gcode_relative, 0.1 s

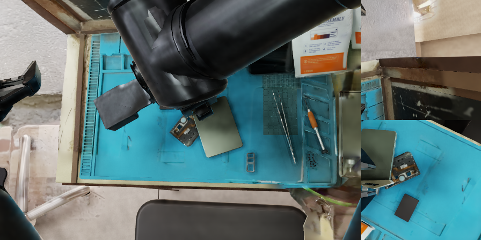R 306 -66 52, -2 3 -100, 89 46 -1, 31. L 359 234 150, 81 -9 -57, -11 -99 -1, 107. Camera 145 -197 726, 18 23 -96, 3 -97 -23

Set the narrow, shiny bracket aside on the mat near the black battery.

T1 G91 G1 X1.7 Y1.4 Z-0.5 A-0.3 B-0.2 C0.6 S29.9
